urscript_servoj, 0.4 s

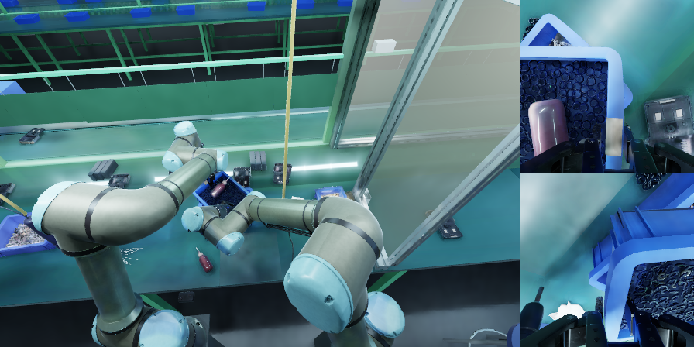R joints 137 -67 105 -130 -133 100, 429 87 131, 51 -44 -74, 75 64 14, 27. L joints 74 -69 95 -117 -97 34, 609 238 136, -2 -11 -99, 76 65 -9, 26. Camera -117 27 999, 66 -3 -75, -8 -100 -3
servoj([2.3898, -1.1623, 1.8335, -2.2768, -2.3177, 1.7405]) # right
rq_move(178) # right
servoj([1.2920, -1.2053, 1.6640, -2.0477, -1.6948, 0.5946]) # left
rq_move(180) # left

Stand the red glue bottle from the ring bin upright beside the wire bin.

servoj([2.4161, -1.1829, 1.8024, -2.2054, -2.3167, 1.7668]) # right
rq_move(132) # right
servoj([1.2932, -1.2080, 1.6587, -2.0401, -1.6950, 0.5958]) # left
rq_move(145) # left
